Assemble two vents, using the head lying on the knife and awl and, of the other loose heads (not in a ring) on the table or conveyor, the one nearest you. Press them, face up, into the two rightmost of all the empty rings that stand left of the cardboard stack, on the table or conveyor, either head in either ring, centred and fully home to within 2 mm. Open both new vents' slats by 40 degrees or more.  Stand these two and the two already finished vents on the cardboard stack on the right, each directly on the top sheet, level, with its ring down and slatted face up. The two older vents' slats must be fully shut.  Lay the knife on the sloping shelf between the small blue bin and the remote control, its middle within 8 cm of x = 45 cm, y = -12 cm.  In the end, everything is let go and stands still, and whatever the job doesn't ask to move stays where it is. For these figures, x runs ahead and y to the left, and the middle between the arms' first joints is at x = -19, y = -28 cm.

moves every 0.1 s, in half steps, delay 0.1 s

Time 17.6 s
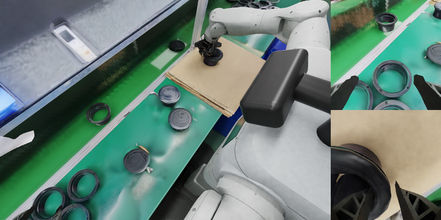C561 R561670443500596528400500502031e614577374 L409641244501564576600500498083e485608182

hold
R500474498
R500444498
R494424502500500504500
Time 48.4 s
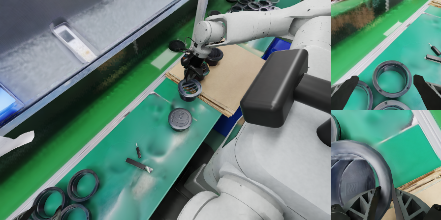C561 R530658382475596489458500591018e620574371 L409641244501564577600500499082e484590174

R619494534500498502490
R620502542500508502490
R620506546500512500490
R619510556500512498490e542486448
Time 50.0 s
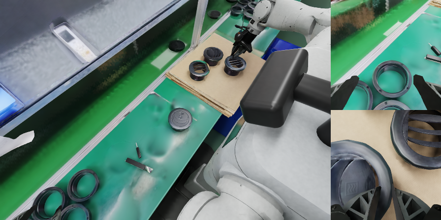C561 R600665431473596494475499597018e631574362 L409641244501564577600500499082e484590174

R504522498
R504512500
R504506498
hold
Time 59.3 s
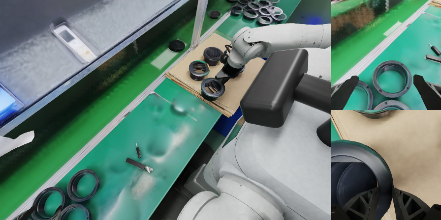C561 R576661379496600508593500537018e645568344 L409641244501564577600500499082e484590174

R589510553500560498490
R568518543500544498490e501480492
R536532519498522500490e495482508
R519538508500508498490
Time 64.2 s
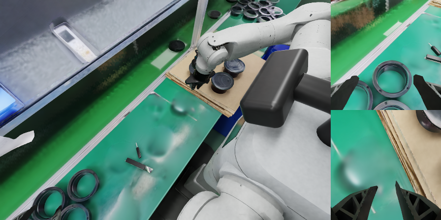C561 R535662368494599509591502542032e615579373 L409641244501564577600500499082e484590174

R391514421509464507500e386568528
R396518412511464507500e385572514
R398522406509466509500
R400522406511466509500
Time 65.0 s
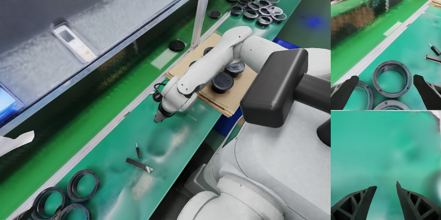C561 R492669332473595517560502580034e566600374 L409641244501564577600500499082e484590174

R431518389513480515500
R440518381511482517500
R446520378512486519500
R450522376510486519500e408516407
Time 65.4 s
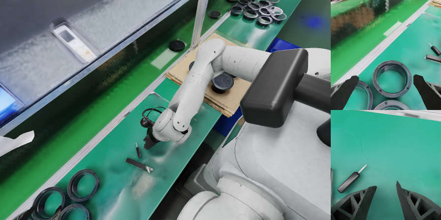C561 R478672308459589521547501588034e544604361 L409641244501564577600500499082e484590174

R450522378509486517500e413508401
R454524405511488515500
R466530425509492511500
R485540461504498506500
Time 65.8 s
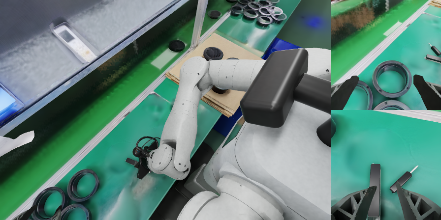C561 R468676285446581523539500592034e529608344 L409641244501564577600500499082e484590174

R497544486
R500528504e494494495
R500508502e490486499
R496496502
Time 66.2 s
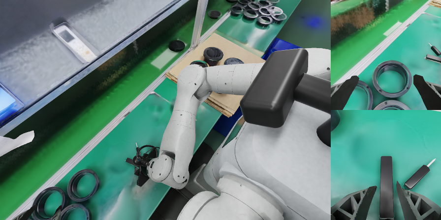C561 R467683281445580523538500592034e527610338 L409641244501564577600500499082e484590174

hold
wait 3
R504512500
R506524500
R506530498
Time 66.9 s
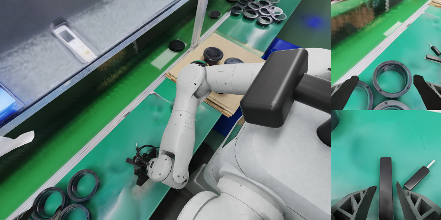C561 R467684282445580523539500592034e527609338 L409641244501564577600500499082e484590174

R504530498e495498492
R502518498500498500466e494494495
R498504500502498500466
R498498500500500500480
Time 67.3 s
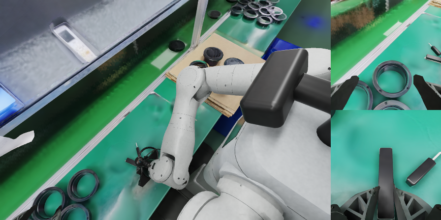C561 R468688281445580523538500592021e526609337 L409641244501564577600500499082e484590174

R500498500500500500481
R500498500500500500481
R500480500
R500460500
R498454498
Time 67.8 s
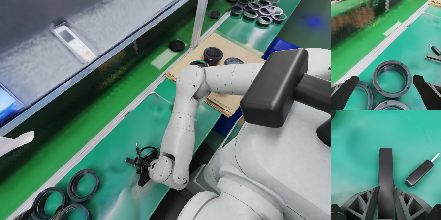C561 R468686281445580524538499592021e526608337 L409641244501564577600500499082e484590174

R498458498
R500476500e486472505
R500492500e490480503
hold
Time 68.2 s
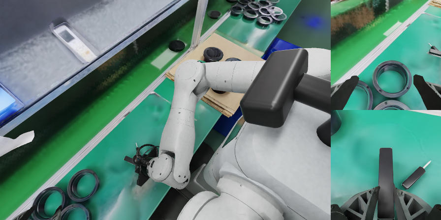C561 R467680282445580524539500592021e524604339 L409641244501564577600500499082e484590174

hold
hold
R487478511500492502490
R474458526500486504490
R454428552503478508490
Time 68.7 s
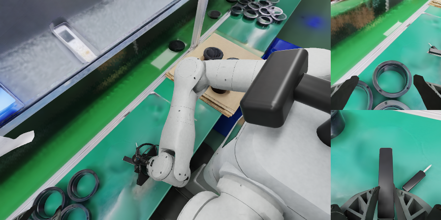C561 R466677283443580521535500594021e524601341 L409641244501564577600500499082e484590174

R445408563505472508490e514410577
R440392569507472509490e522402576
R439384565507474511490
R449380558505480512490
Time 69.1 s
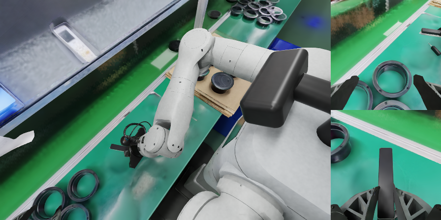C561 R455659294436576512515498599021e528586355 L409641244501564577600500499082e484590174

R454374552505484512490
R461368541505490510490
R465364535505496510490e526460524
R470360527505500512490e519470516
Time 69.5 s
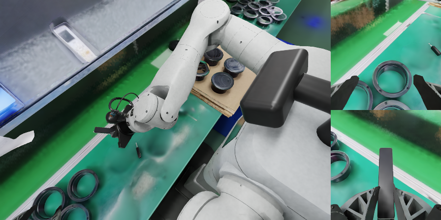C561 R447635304431572508505494600021e534571364 L409641244501564577600500499082e484590174

R476364522503504512490
R474362522503504512490
R472360526505506512490
R467362537505510514490
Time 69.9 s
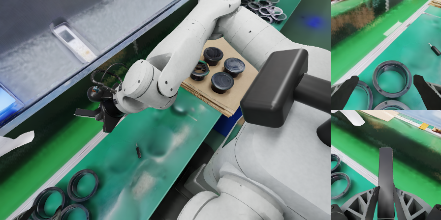C561 R442608308427567511507492599021e537563365 L409641244501564577600500499082e484590174

R463364537505512514490
R446386551507514509490
R431404560507516509490
R412448578505516508490
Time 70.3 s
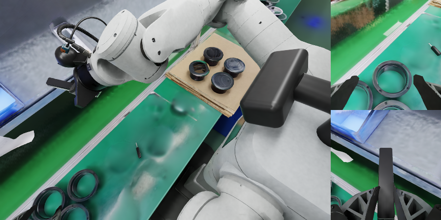C561 R433584317423561520516488598021e536553362 L409641244501564577600500499082e484590174

R399476585502512506490
R399504591502512502490
R403512588500512502490
R425524568500510500490
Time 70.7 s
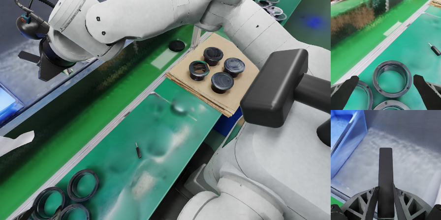C561 R413579332422557527523486596021e531553357 L409641244501564577600500499082e484590174

R448528552500508500490e472532480
R474532526e485532493
R493536509
R500526502
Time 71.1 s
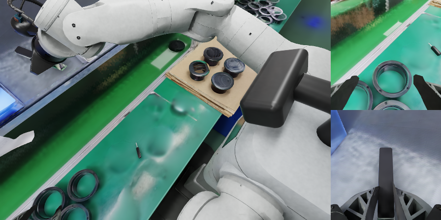C561 R404584341423556530527486595021e526557353 L409641244501564577600500499082e484590174

R502522502
R500510504
R500506502
hold
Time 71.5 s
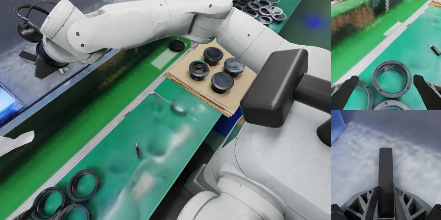C561 R404587340423556530527486595021e526559354 L409641244501564577600500499082e484590174

hold
R500504502
R500506502
R500510502
R500500500
hold
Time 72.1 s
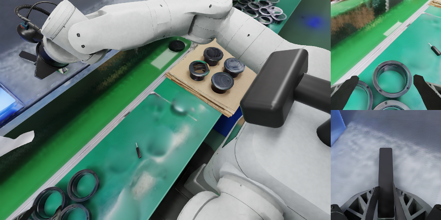C561 R404587340423556530527486595021e526559354 L409641244501564577600500499082e484590174

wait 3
R500502500500500500519
R500502500500500500519
R500500500500500500515
hold
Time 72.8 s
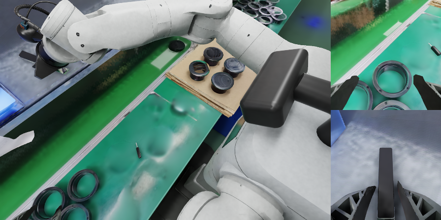C561 R404587340423556530527486595037e526559354 L409641244501564577600500499082e484590174

hold
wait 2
R516486495
R531470487
R548460478
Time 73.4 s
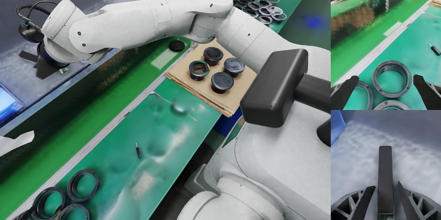C561 R406586340424557531528486595038e527559355 L409641244501564577600500499082e484590174

R560462471
R579470457
R594476446e533498531
R576484453e526496524
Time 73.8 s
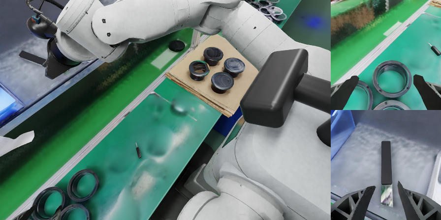C561 R423580332424557531529486595038e533556360 L409641244501564577600500499082e484590174

R551492466
R525494486
R507494493
R502496502
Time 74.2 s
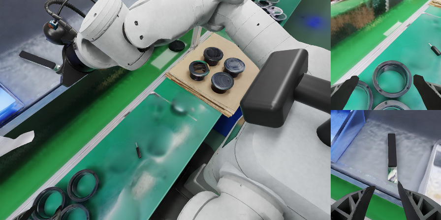C561 R429579328423557530527486595038e536555362 L409641244501564577600500499082e484590174

hold
hold
hold
hold
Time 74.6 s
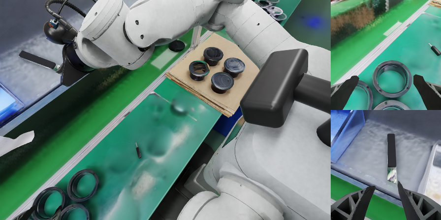C561 R429579328423556530527486595038e536555362 L409641244501564577600500499082e484590174

hold
hold
hold
hold
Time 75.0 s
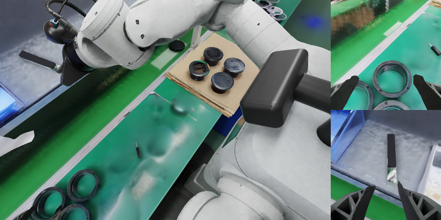C561 R429579328423556530527486595038e536555362 L409641244501564577600500499082e484590174

hold
hold
hold
hold
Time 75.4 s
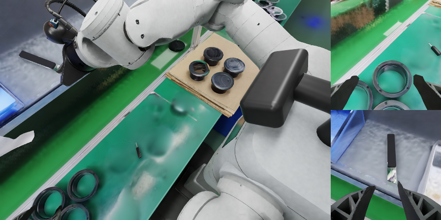C561 R429579328423556530527486595038e536555362 L409641244501564577600500499082e484590174

hold
hold
hold
hold
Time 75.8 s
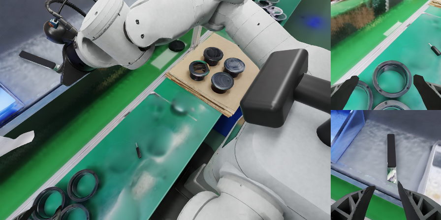C561 R429579328423556530527486595038e536555362 L409641244501564577600500499082e484590174

done
